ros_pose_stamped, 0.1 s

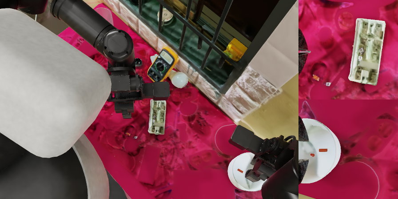R 404 -337 106, 0 0 -100, 97 26 0, 27. L 250 69 81, 0 0 -100, -66 -75 0, 2. Camera 119 -177 939, 24 25 -94, 73 -69 0
right_pose: {position: {x: 0.4038, y: -0.3371, z: 0.1064}, orientation: {x: 0.610, y: 0.793, z: -0.001, w: 0.001}}
right_gripper: {position: 0.0275}
left_pose: {position: {x: 0.2503, y: 0.0689, z: 0.0811}, orientation: {x: -0.937, y: 0.350, z: 0.002, w: 0.000}}
left_gripper: {position: 0.0020}

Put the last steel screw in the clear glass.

right_pose: {position: {x: 0.3917, y: -0.3131, z: 0.1065}, orientation: {x: 0.605, y: 0.795, z: 0.029, w: -0.034}}
right_gripper: {position: 0.0282}
left_pose: {position: {x: 0.2632, y: 0.0937, z: 0.0840}, orientation: {x: -0.929, y: 0.370, z: -0.024, w: -0.010}}
left_gripper: {position: 0.0000}
